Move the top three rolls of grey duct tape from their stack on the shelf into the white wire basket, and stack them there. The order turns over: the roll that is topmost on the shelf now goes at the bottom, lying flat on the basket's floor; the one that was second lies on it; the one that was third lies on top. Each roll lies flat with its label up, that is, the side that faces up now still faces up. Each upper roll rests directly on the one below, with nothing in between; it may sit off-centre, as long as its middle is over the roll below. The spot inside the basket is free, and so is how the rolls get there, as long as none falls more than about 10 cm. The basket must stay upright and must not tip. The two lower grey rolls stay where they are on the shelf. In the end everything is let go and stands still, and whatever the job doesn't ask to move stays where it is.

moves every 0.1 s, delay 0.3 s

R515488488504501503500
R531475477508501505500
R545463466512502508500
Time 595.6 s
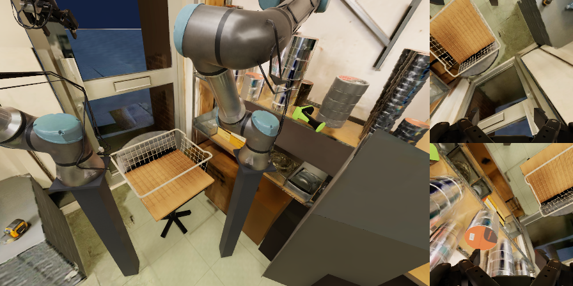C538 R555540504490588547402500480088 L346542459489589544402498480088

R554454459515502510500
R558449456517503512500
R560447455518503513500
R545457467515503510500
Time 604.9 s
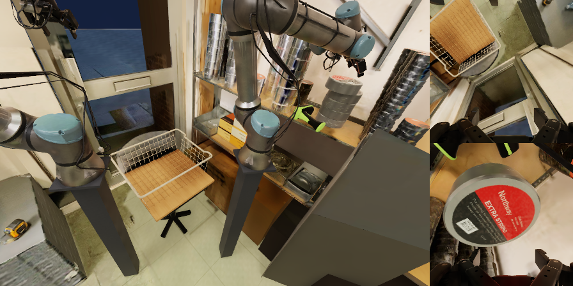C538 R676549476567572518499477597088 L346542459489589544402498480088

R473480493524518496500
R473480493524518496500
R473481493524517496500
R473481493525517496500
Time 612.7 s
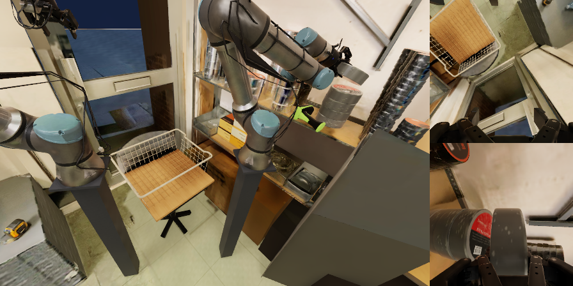C538 R657546472590539522537408509052 L346542459489589544402498480088

R437457494498506500490
R431453494498507500490
R425449493498507500490
R441459494499506499490
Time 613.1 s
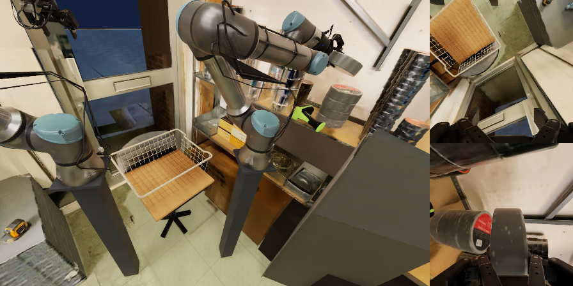C538 R643536471590540517539408509052 L346542459489589544402498480088

R440458493498506499490
R438456493498506499490
R431453493498507500490
R425449493498507500490
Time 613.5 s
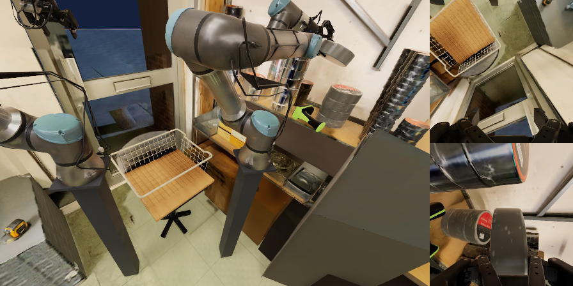C538 R626526470591541511540409509052 L346542459489589544402498480088

R441458494498506499490
R442458494498505499490
R458467495499504498490
R455467496499504499490
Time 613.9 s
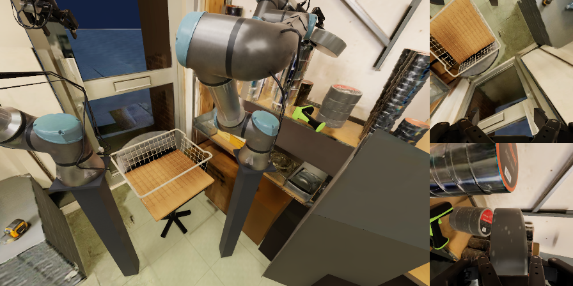C538 R613518469591542506541409508052 L346542459489589544402498480088

R463472496499503499490
R456469496499504499490
R463473496499503499490
R453467495499505500490
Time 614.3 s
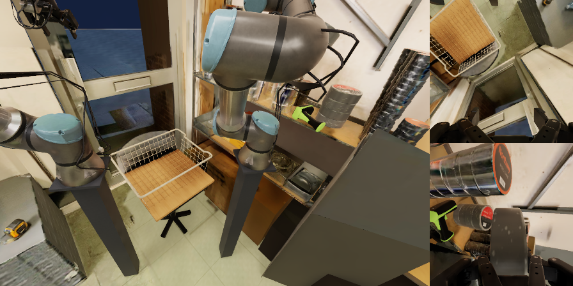C538 R599509468591542501542409507052 L346542459489589544402498480088

R444461494499506500490
R434455493498507500490
R427451492498508500490
R441460492498506500490
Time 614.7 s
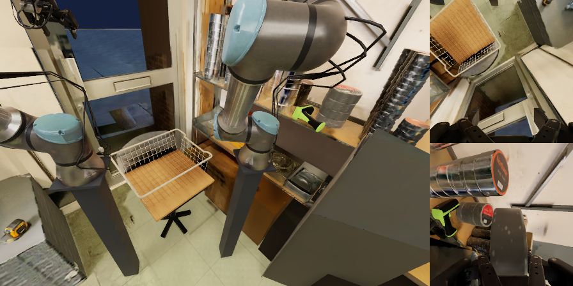C538 R589503467591542497542410507052 L346542459489589544402498480088

R439458491498506500490
R456469492499505499490
R470478494499503500490
R483487496
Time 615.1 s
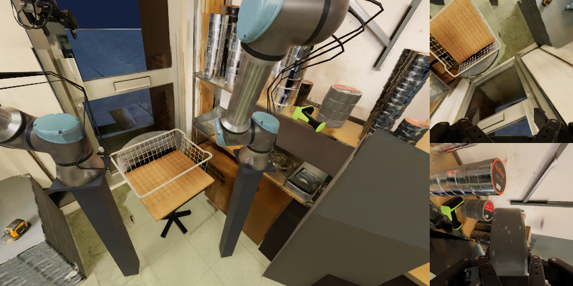C538 R573493467590543492543410506052 L346542459489589544402498480088

R492493497
R496496498
R498498498
R499498499
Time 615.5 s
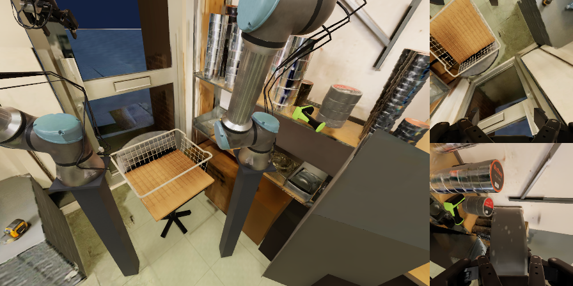C538 R565487465590542489543410506052 L346542459489589544402498480088

hold
hold
hold
hold
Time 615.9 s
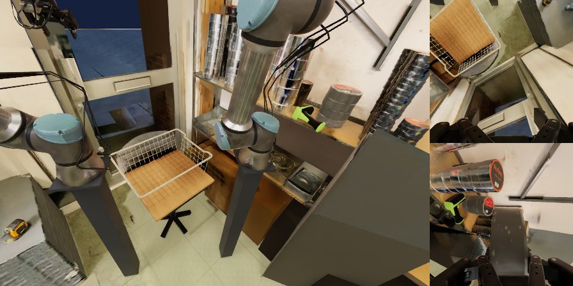C538 R564486465590543488543410506052 L346542459489589544402498480088

hold
R499503505
R492509517
R480519536501499500490
R464534560501498500490
R446551583501496501490
